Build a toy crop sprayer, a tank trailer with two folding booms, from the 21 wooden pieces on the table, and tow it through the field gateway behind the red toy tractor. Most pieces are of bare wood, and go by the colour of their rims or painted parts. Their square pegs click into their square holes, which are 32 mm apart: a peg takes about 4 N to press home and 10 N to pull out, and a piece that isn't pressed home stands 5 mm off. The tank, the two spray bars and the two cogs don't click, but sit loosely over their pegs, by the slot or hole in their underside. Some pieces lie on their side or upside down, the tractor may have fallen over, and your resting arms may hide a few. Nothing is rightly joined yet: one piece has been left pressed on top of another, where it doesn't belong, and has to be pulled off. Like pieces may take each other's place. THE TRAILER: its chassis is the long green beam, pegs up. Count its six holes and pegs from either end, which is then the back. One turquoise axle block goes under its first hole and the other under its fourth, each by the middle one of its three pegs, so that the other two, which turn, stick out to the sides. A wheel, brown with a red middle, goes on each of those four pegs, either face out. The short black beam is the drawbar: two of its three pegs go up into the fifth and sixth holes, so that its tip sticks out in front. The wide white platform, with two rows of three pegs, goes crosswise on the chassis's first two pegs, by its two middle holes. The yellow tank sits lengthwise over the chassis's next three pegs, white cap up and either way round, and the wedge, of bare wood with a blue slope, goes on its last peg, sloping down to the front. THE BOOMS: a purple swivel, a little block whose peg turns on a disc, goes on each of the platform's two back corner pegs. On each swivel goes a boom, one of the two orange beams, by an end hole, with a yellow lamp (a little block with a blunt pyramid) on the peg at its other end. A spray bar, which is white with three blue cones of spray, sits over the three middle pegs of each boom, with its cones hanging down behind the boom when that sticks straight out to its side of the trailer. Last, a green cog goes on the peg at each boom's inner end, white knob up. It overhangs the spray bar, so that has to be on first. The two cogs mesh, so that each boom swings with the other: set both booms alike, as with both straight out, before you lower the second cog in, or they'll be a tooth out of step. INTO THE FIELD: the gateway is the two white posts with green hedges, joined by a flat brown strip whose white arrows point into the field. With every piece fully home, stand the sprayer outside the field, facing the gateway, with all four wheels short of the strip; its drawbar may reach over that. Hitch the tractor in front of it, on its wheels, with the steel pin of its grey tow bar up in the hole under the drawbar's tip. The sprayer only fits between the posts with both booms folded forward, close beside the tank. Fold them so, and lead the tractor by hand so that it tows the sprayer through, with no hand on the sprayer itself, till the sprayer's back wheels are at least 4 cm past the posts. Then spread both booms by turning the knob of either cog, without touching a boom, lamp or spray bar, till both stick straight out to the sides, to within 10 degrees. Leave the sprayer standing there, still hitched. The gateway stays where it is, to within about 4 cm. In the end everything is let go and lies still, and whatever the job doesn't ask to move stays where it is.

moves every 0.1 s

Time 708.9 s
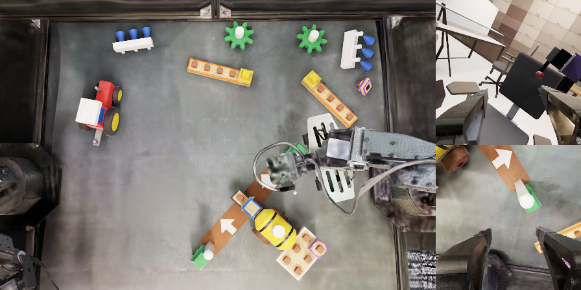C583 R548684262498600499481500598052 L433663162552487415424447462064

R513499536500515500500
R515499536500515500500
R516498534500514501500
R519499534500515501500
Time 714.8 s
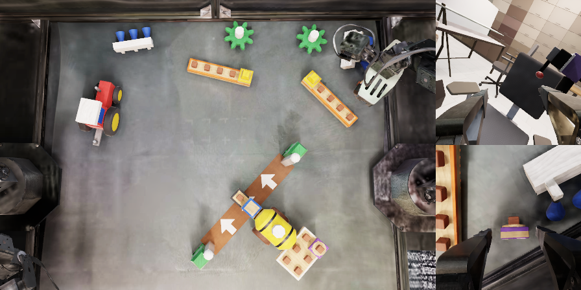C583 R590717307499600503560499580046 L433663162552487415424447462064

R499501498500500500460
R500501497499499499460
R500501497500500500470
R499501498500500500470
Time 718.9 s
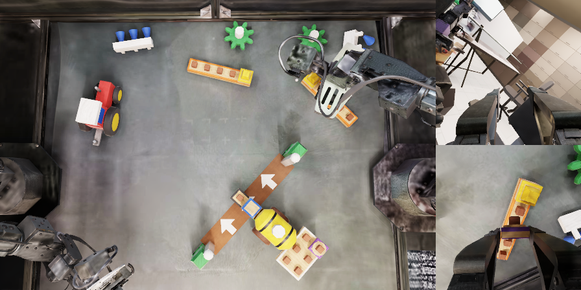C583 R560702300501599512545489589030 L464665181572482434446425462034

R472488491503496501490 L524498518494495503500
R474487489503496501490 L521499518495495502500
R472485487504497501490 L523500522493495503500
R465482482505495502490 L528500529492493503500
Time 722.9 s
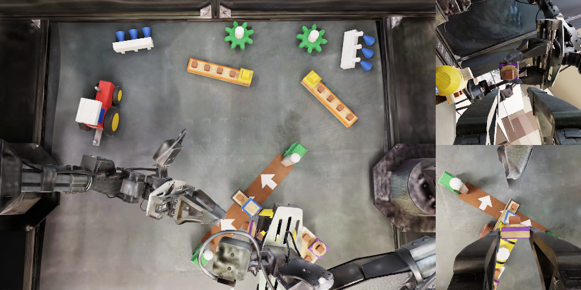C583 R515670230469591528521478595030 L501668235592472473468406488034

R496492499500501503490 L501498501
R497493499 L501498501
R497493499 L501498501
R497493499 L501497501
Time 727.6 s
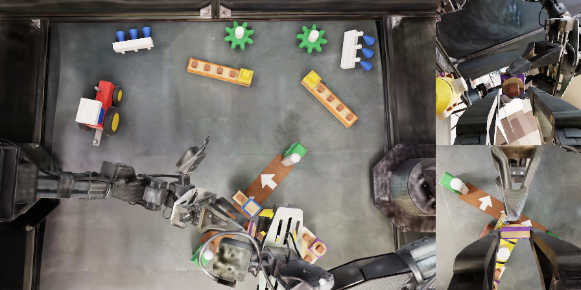C583 R515669230468591528521478595030 L512666232592471472466407488034

R496492500 L501496496
R497493499 L500496496
R497494501 L500497497
R496492500 L500496497
R496493500 L500497495
R497493500 L500497496
R497494501 L500496496
R496493500 L500495496
R496492500 L500496496
R497492500 L500496497
R496493500 L500496496
R497492500 L501496497
R496493501 L500496497500501499466
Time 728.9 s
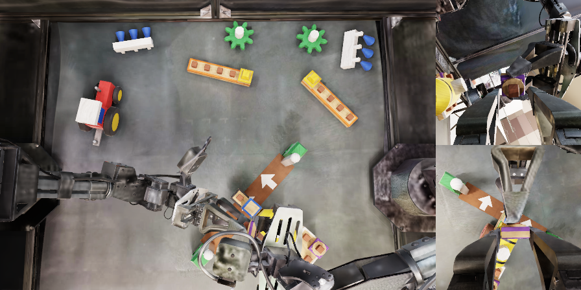C583 R515669230468591528521478595030 L513665231591471472466406489027

R497492500 L499497497500501499466
R497493500 L500498498500500499480
R496493501 L499497498500500499488
R496493500 L499497498500500499488
R497493501 L499498498500500499488
R497493501 L499499497
R497493500 L499498498
R497493500 L500497497
R496493501 L500498499
R496493501 L499498498
R496493501 L499497498
R496493501 L499498498
R496493501 L499497498
R497493501 L499498498
R497493500 L500498499
R497493501 L499497499
R496493501 L499498498
R496493501 L500498499
R496493501 L499498498
R497493501 L499497498
R497493501 L499497499
R496493501500501502516 L499497498
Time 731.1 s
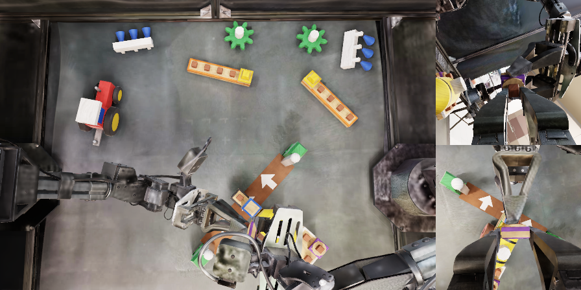C583 R515669229468591528521478595031 L513665231591471472467406489012

R497493501500501502516 L499499498
R496493501500501502513 L500498498
R497493502 L500498498
R497493502 L500497499
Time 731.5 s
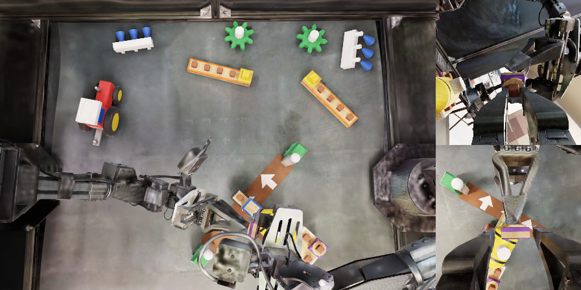C583 R515669229468591528521478595044 L513665231591470472466407489012

R497493502
R496493502 L499497498
R501484497 L499499499
R506476494500500502500
R509469490
R509464490499499502500
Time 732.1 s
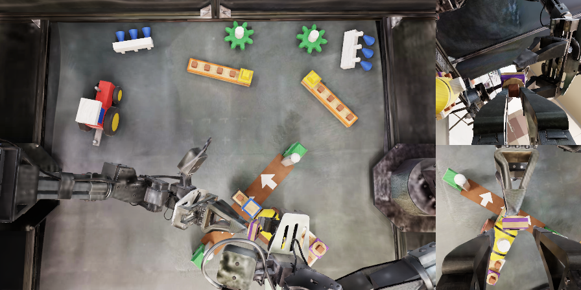C583 R518665227470591528521477595044 L513665231591470472466407489012

R505470493499499503500 L500497499
R502481498499500503500
R500486500499500503500 L500498499
R499488500499500503500
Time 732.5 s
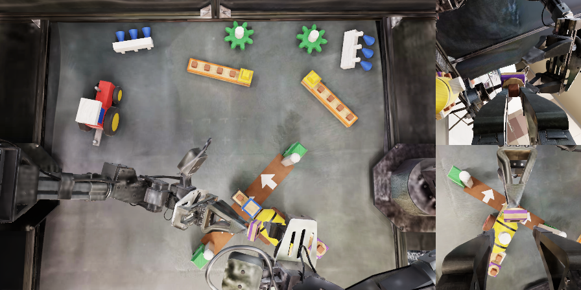C583 R519662226470591528520478595044 L513665231591470472466407489012

R500489500499500503500
R499488501500500503500
R498489501499500503500
R498489501500500503500
R498489501500501503500
R498489501500500503500
R497488501500500504500
R498489501500500503500
R499490500
R498490501500500503500
R498489500499500503500
R498490501499500503500
R498489501500500503500
R498489501499501503500
R498489501500500503500
R498489501500500503500
R498490501500500503500
R498490500500500503500
R498490502500501503500
R498490501500500503500
R498490501500500503500
R498490501499500503500
R498489500499500503500
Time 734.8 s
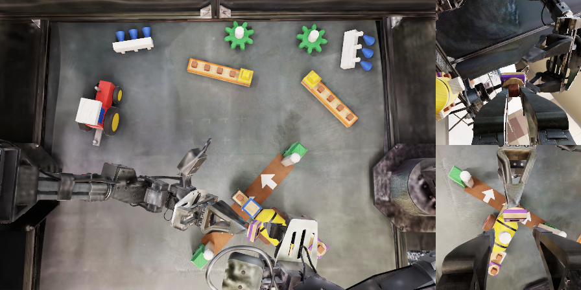C583 R519661226470591527520478595044 L513665230591470472466407489012

R498489501500500503500
R498490502500501503500
R498490502500501503500
R498489502500501504500
R498488502500500504500
R498489501500500503500
R499489501
R498489501500500503500
R499490501499500503500
R499490501499500503500
R499490501
R499490501500501503500
R498490502500501503500
R514490503 L508505504502498504490
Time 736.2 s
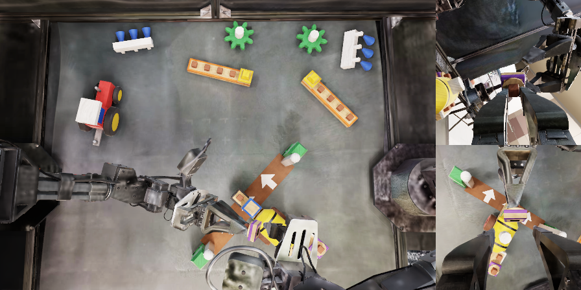C583 R519661226469591527520478596044 L513665231591470472466407488012

R528488505500500502500 L515510506505496507490
R528490504 L514508506505496506490
R529494505501500501500 L517512510506495509490
R534500509501500500500 L521517514507494512490
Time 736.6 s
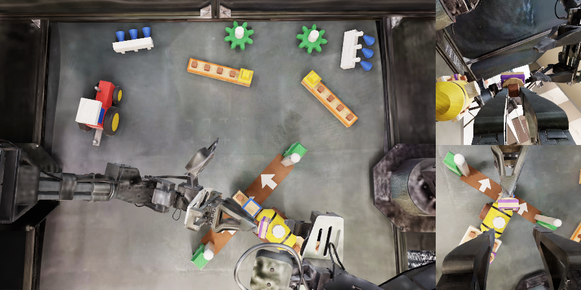C583 R529660228470591527519478596044 L518670232595482474477405481012

R526499506 L517513512505495509490
R513497505 L516512515506494510490
R504497502 L518515520507493512490
R501498502 L520518523508492515490
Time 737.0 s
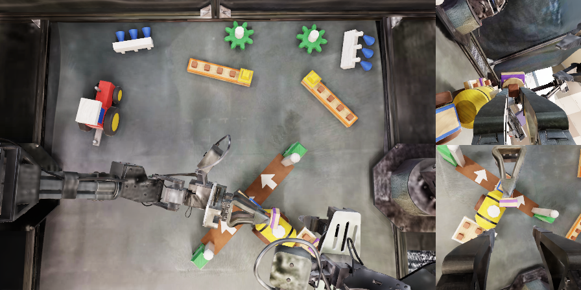C583 R534660229470591527519478596044 L524677236598498480493404473012

R501496501 L518518524508493516490
R500496501 L516517523508493517490
R500497502 L514517524508493517490
R501496501 L510515523507493517490
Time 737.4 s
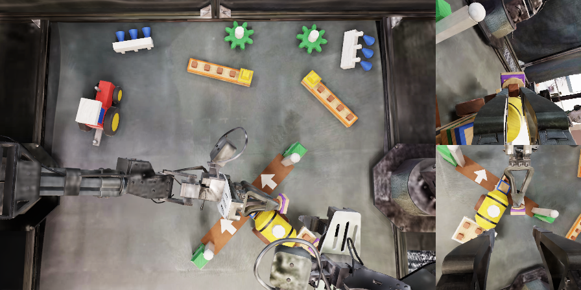C583 R534660229470591527519478596044 L529685241597519487514407465012

R500496502 L508515522506494517490
R500495501 L505512524506494517490
R500495501 L503512523506495517490
R500497502 L500510522506495518490
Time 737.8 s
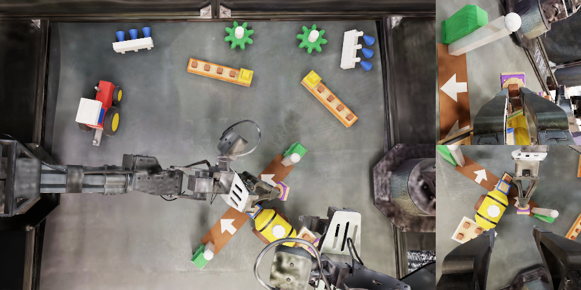C583 R534660229470591527519478596044 L530693248589545495539417460012

R500496501 L497509521506496518490
R500496502 L494507520505496518490
R500495501 L492506519503496518490
R500496501 L488505518503497519490
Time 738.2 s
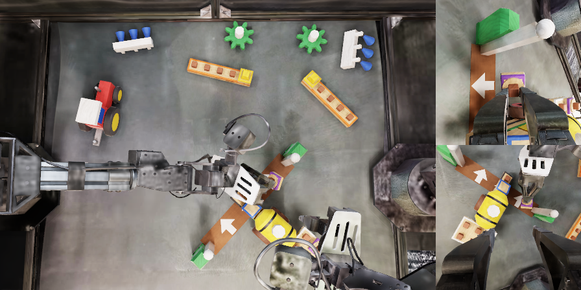C583 R534660229470591527519478596044 L528699253576565501559432458012

R501496500 L485505518503498520490
R500496502 L483502518502498520490
R500496501 L481501515502498521490
R500496501 L477499513501498522490
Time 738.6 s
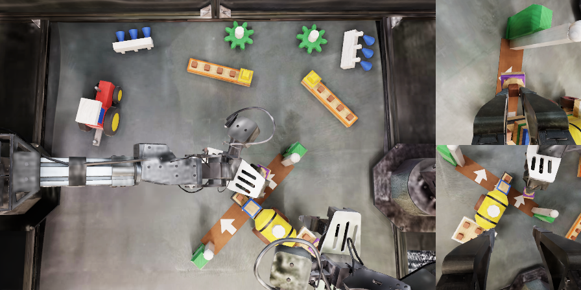C583 R534660229470591527519478596044 L521702257556583504575450457012

R500496501 L475498512501499522490
R500497502 L473498511500500522490
R500496501 L471499509499500522490
R500496502 L469502509499500522490
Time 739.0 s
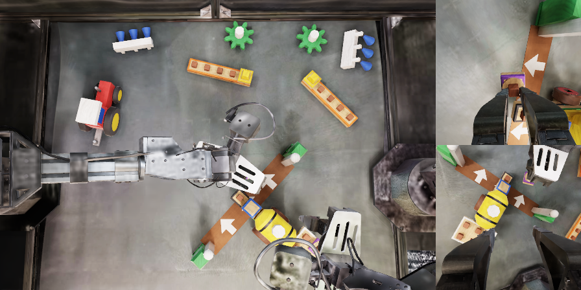C583 R534660229470591527519478596044 L513702259536593503584469456012

R500496502 L468504507498500522490
R500495500 L469508506498501521490
R500495501 L472511505497501518490
R500496502 L477511504498501515490
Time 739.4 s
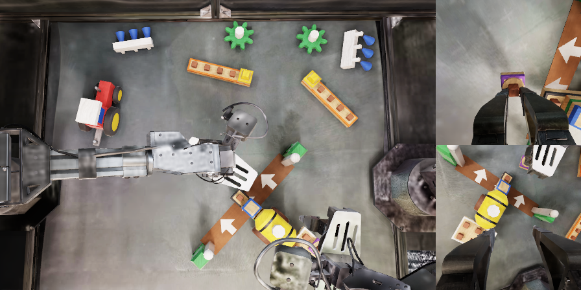C583 R534660229470591527519478596044 L502705259510600500588491454012

R500496501 L486513506499499509490
R500496501 L492513503500499505490
R500496501 L495512504
R501496501 L494512504
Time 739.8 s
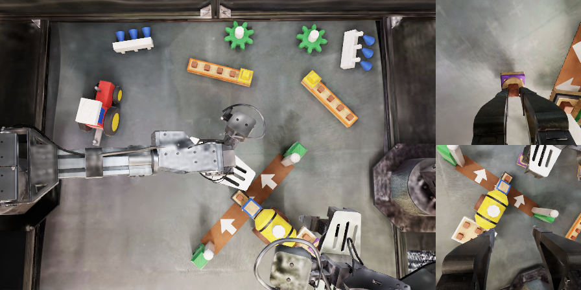C583 R534660229470591527519478596044 L500708259505600499589495454012

R500496501 L493513504500499503490
R500496501 L493512504500499503490
R500495502 L494512503499499503490
R500496502 L493513504500499503490
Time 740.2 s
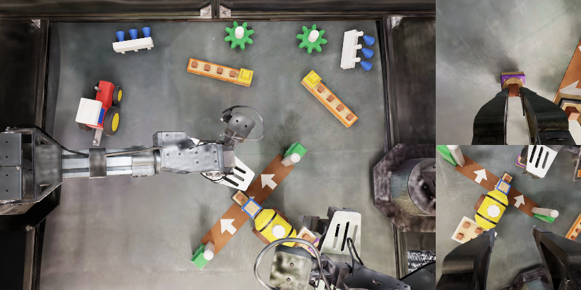C583 R534660229470591527519478596044 L500711259504600499588496454012

R500496501 L494510503
R500496501 L494507504
R500496501 L494505503
R500496501 L494504504
R501496501 L495504504
R500496502 L494504505
R500496501 L494505504
R500496501 L494504505
R500497501 L494505505
R500496502 L495504504
R500496502 L494504504
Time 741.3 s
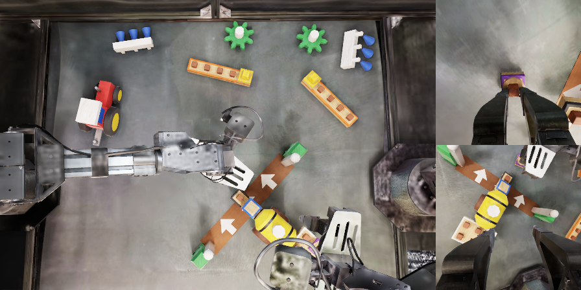C583 R534660229470591527519478596044 L499713259503600499589496454012

R500496501 L496503503
R500496501 L496502503
R500496502 L496502504
R500495501 L497501502
R500495501 L497502502
R500496501 L496502502
R500496501 L496502503
R500495502 L497502503
R500496501 L497500502
R499495501 L498500500
R500497501 L498502502
R500495502 L497503501
R500497501 L497501501
R500496501 L497502501
R500496501 L498501502
R500496501 L498501501
R500496501 L497501502
R500496501 L498501500
R500495501 L498502503
R500496501 L498501501
R500496501 L497501502
R500496501 L498501501
R500495501 L498501502
R500496502 L498501502
R501496501 L497502501
R500496501 L498500501
R500496501 L498501501
R500496501 L498501501
R500496501 L498501501
R500496501 L499499500
R500496501 L499498499500500500490
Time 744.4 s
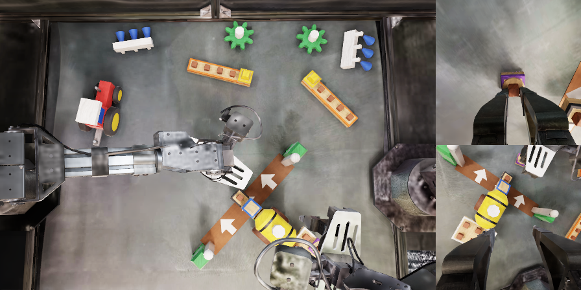C583 R534660229470591527519478596044 L498713260502600499589497454012

R500496501 L500498500500500500516
R500497502 L500498500500500500516
R500497501 L500498499500500500512
R500495502
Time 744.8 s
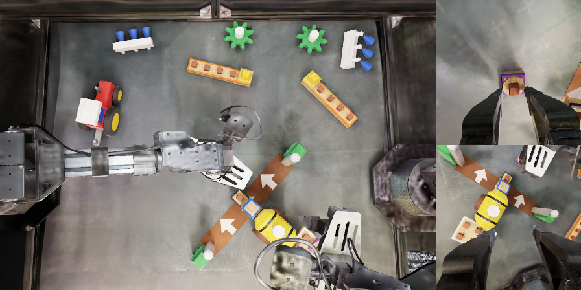C583 R534660229470591527519478596044 L498713260502600499589498454027

R500495502
R500495502 L501498500
R500496501 L501498500
R500497501 L501483503500500499500
R500496501 L501469503500501498500
R500497500 L504466505500501497500
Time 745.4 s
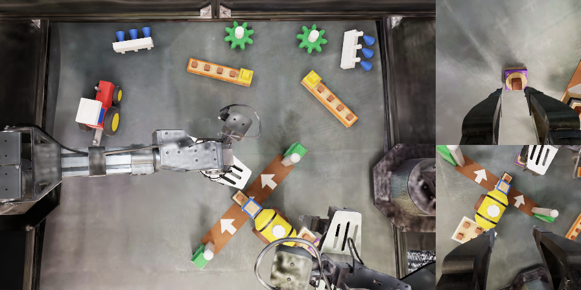C583 R534660229470591527519478596044 L497710260501600499589499454027

R500497501 L506465514501504497500
R500497502 L505466525501506498500
R500497502 L504466529501507498500
R490503504499503499491 L502464532501507497500
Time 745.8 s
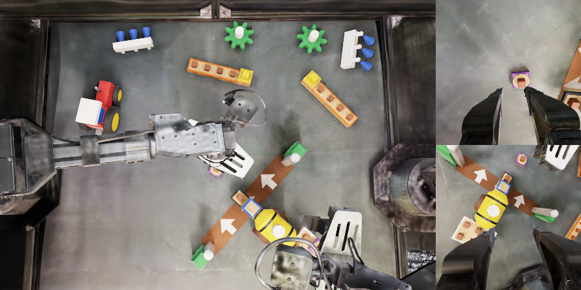C583 R534660229470592527519478596043 L498701267500600499585499447027

R481510506497505496491 L501463534502508497500
R475512509497506496494 L502465530502508497500
R471515512496506496500 L499465530502508498500
R469518512495506495500 L498465530501509498500
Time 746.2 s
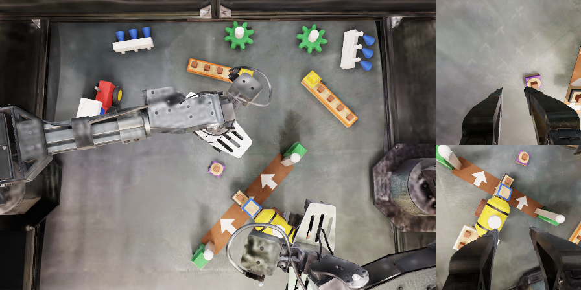C583 R527667231478594525524480595036 L497693277500600500578500438027

R469520514495507495500 L497465531501508498500
R470520517494508496500 L495465531501508498500
R470521517494507496500 L493464530502508498500
R471521518494507496500 L494464528502508498500
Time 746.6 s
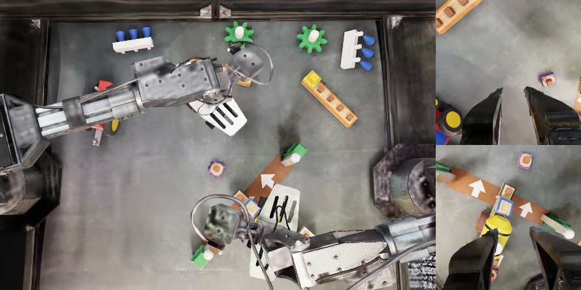C583 R519674235487597521530484594036 L495685286499600500572501431027

R472520520494507497500 L492463529502508497500
R472520523494507498500 L490463530501509498500
R474519522494507498500 L489465529501508498500
R476519524494507499500 L488465528501507498500
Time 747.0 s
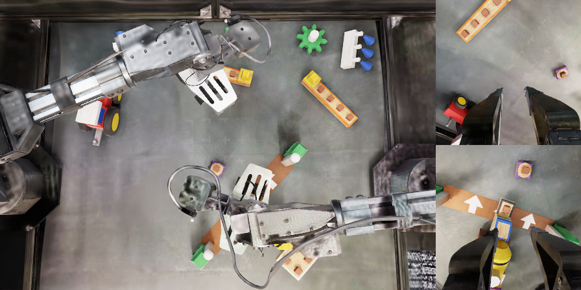C583 R510684242495599514538489592036 L491675297498600501563502423027

R476520525494508499500 L487464526502508498500
R477519525495507499500 L486467525502508498500
R479518526495507500500 L487469522502507498500
R481516525495506500500 L488472517501505498500
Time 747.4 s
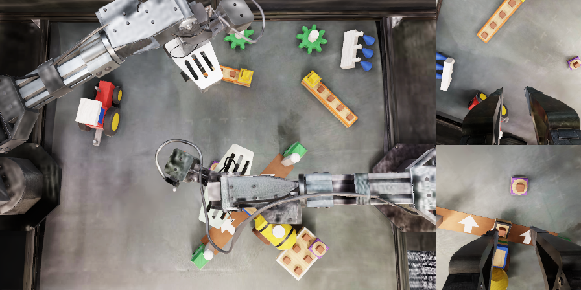C583 R504693250499600507545494589036 L487667305498600501556503417027

R483514523495506501500 L491476513501504497500
R485509519496505501500 L494479510501504497500
R489503512498503502500 L496483508501502497500
R492502508 L499487503501501497500
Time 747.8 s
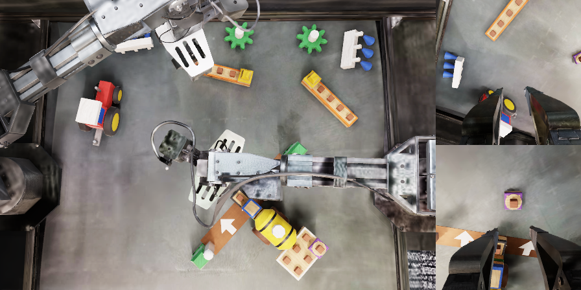C583 R501699255501600503550497586036 L484664308498600501553503415027

R493504507499501502500 L500490500
R495505506 L501491501
R496504508499501501500 L501491500
R497503506 L501490500501501497500
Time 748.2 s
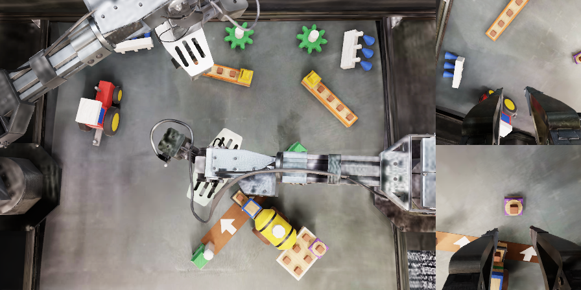C583 R500702256501600502551498586036 L484664308498600501553503415027

R497504506500501500500 L501491500
R496503506500501501500 L501490499501501497500
R497503507 L501490500501501497500
R496499506 L501490499501501497500
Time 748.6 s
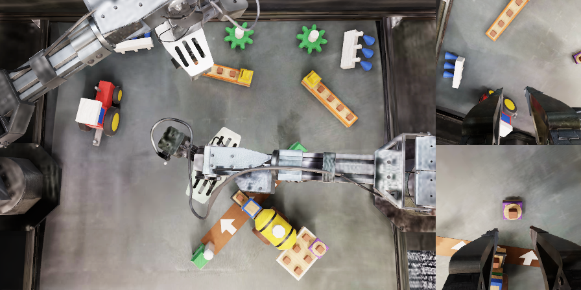C583 R500704257501600502551498586036 L484664308498600502553503415027

R497497505 L501491500
R498496503 L501491500
R499496503 L501490500
R498495503 L501490500
R499496503 L500491501
R498496503 L501490500
R498495503 L501490500
R498495503 L501491499
R498496503 L500490501
R499494503 L501490500
R498494503 L500491500
R499495503 L500491500
R498495502 L500492500
R499496502 L501491499
R498496503 L500490500
R498495503 L501491500
R498496503 L501490500
R499495502 L501491499
R498495503 L501491500
R499495503 L501490500
R498495502 L501490500
R498495503 L501490500501500497500
R498495503 L500491500
R498495502 L501492499
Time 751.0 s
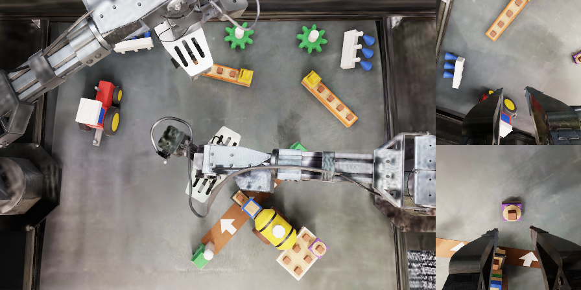C583 R500705257501600502551498586036 L484663308498600502553502415027

R498495502 L501492501
R498495503 L501493501
R498495503 L500494500
R498495503 L501493501
R498495503 L501493501
R499496502 L500493501
R499495503 L501494500
R498494503 L500494500
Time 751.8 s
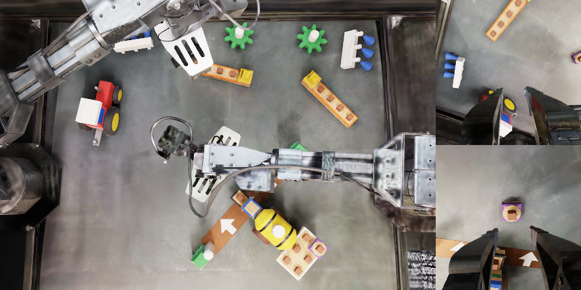C583 R500705257501600502551498586036 L484663308498600502553502415027

R498495503 L500494500
R498496502 L500494501
R498495502 L500495500
R498496501 L500495500
R499495501 L500495500
R499495501 L500496501
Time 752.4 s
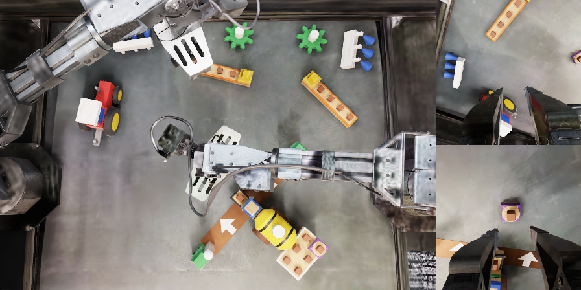C583 R500705258501600502551498586036 L484662308499600502553502415027

R498495500 L500497501
R498495500 L500497501
R497503500499500502500 L501496500
R497511500 L500497501
R498515501 L500497501
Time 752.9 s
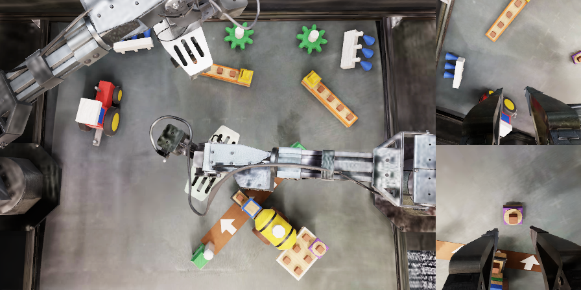C583 R499705258499600501552500586036 L484662308499600502553502415027

R500514501 L500497501
R501513500 L500496500
R502513501 L500498501
R502513500 L501497500
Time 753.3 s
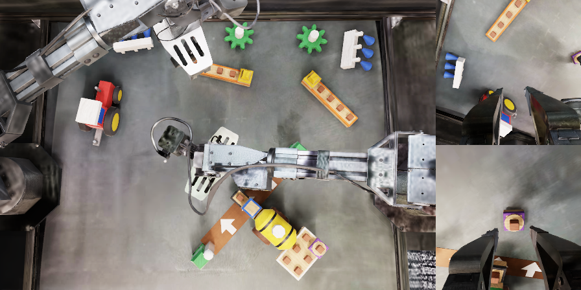C583 R498710258499600501552500586036 L484662308499600502553502415027

R502512501 L500497500
R502511501 L500496500
R502511500 L501498500
R502508500 L501497500
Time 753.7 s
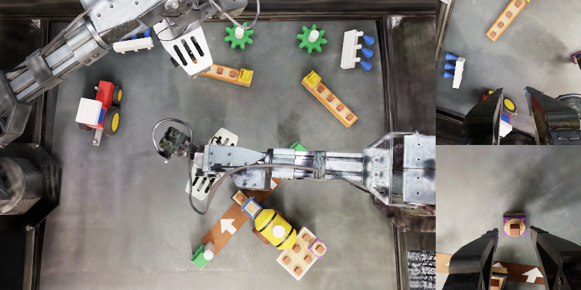C583 R498713258499600501552500586036 L484662308499600502553502415027

R502506500 L500497500
R503504500 L500497500
R503503500 L500497500
R502502500 L500497500
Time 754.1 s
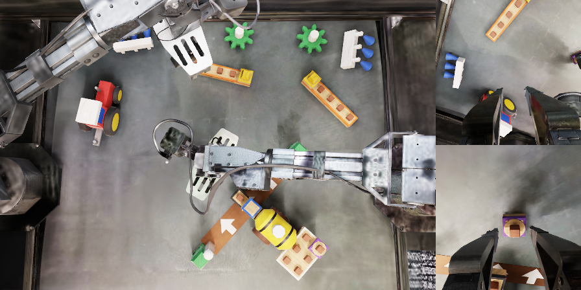C583 R498714258499600501552500586036 L484662308499600502553502415027

L500497500
R502501501 L501496500
L500498501
L501498500
L500497500
L500496501
hold
L500497501
L500498499
L501497499
L500498500
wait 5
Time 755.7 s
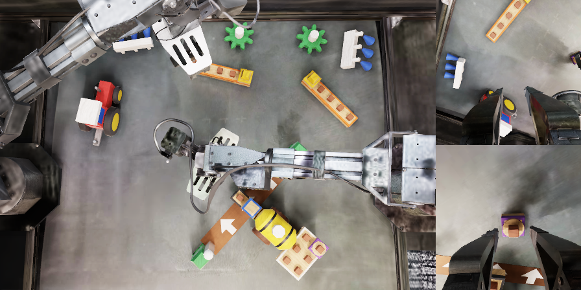C583 R499714258500600501552500586036 L484661308500600502553502415027

hold
R499501499
R499503500
R500503500500500501464
R499503500500500501464
R499502500500500501478
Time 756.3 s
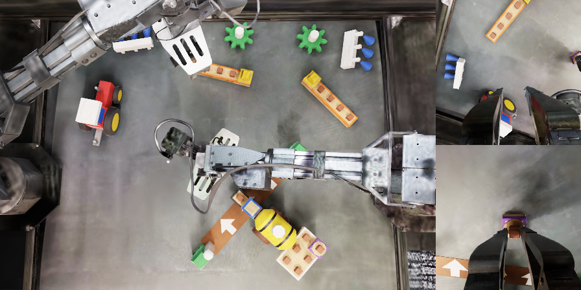C583 R499715258499600501552500586012 L484661308500600502553502415027

R499501499500500501488
R499501499500500500488
R500501500500500500488
hold
hold
hold
R500502499
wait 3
R498482497500500501490
R496462495
R496444489500501503490
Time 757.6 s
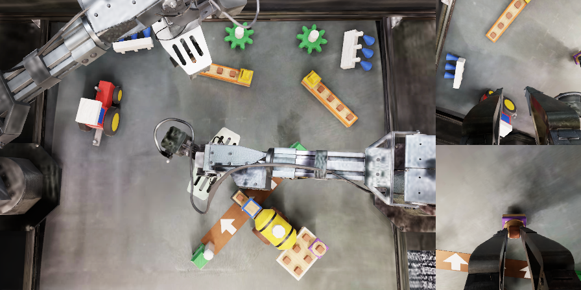C583 R500710257501600501552499586012 L484661308500600502553502415027

R497434482500501504490
R501434475500502504490
R505437471500501503490
R509450468500502502490
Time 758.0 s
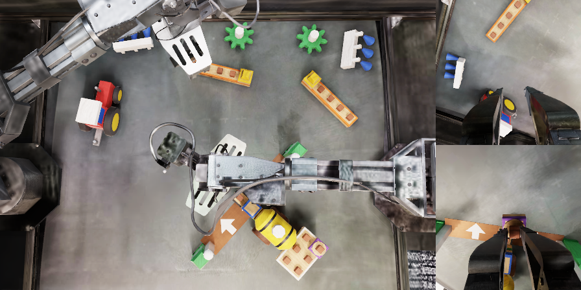C583 R501691250500600501554499584012 L484661308500600502553502415027

R513464465501503502490
R513474467
R517482465500502501490
R521488465500503500490
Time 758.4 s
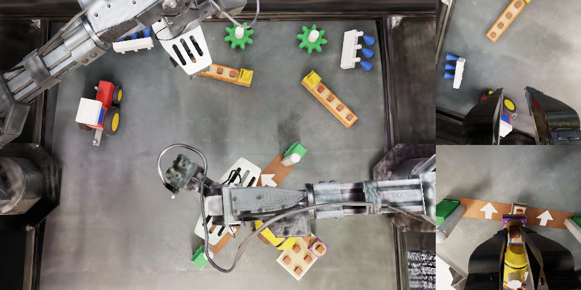C583 R506684239499600501556499583012 L484661308500600502553502415027

R520492466500503500490
R522493465500503501490
R523495465500503501490
R524496467500503501490
